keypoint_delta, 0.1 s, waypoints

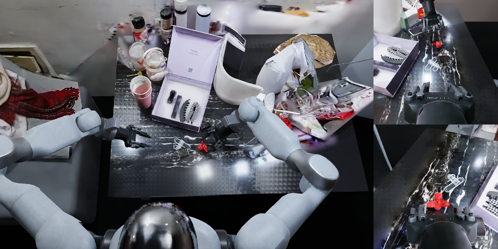R 103 1335 427, -57 79 -24, -39 0 92, 58. L -137 1281 428, 71 70 1, 0 1 -100, 37. Camera 1371, 2 93 37, 100 -2 0

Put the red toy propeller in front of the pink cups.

R499483499484499538515499462 L501500501500501500499501500
